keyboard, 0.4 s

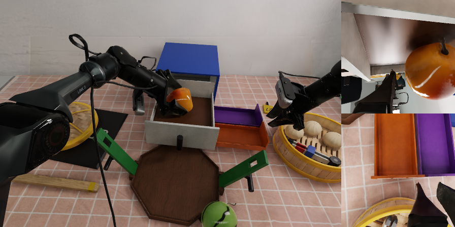R 317 429 451, -44 87 21, 16 -15 98, 27. L 30 380 485, 74 65 18, -12 -14 98, 98. Camera 510, 1 67 74, 100 -1 0

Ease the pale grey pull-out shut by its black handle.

L> a8 r20 s16 i7 e4 j9 x12
